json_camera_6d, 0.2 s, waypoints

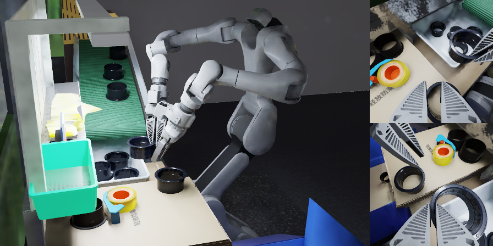R -122 82 1766, -6 98 -16, -98 -4 17, 11. L -102 126 1619, -44 73 52, 44 -32 84, 35. Camera 945, 0 -94 -34
{"right": {"position": [-0.122, 0.082, 1.766], "rotation": [-0.161, -0.169, -0.972, -0.985, -0.035, 0.170], "gripper": 0.011}, "left": {"position": [-0.102, 0.126, 1.619], "rotation": [-0.781, -0.598, 0.180, 0.441, -0.323, 0.837], "gripper": 0.035}}

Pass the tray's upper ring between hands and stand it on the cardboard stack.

{"right": {"position": [-0.123, 0.081, 1.764], "rotation": [-0.160, -0.170, -0.972, -0.985, -0.035, 0.168], "gripper": 0.000}, "left": {"position": [-0.138, 0.090, 1.644], "rotation": [-0.755, -0.623, 0.204, 0.478, -0.311, 0.822], "gripper": 0.036}}
